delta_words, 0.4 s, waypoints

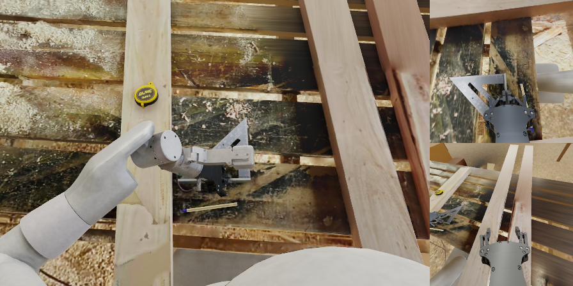R 501 578 208, -29 59 76, 94 3 33, 71. L 29 801 203, 56 83 -1, 1 -2 -100, 5. Camera 845, 0 94 35, 100 0 0

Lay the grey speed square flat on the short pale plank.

L left 45 up 71 near 16 tipaway 1 cw 5 close 5
